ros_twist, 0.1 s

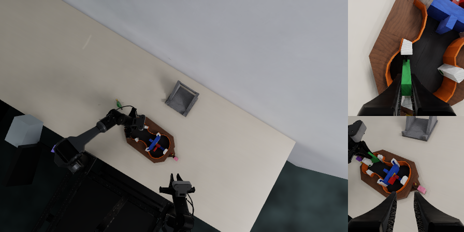R 225 -184 245, 50 48 -72, 42 -86 -28, 24. L 336 127 67, 3 -32 -95, -94 -34 9, 11. Camera 399 -84 1314, 7 5 -100, 50 -86 -1

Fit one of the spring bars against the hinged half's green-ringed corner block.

right_twist: {linear: {x: 0.000, y: 0.000, z: 0.000}, angular: {x: 0.00, y: 0.00, z: 0.00}}
right_gripper: {position: 0.024}
left_twist: {linear: {x: 0.000, y: -0.004, z: -0.002}, angular: {x: 0.12, y: -0.01, z: 0.01}}
left_gripper: {position: 0.000}
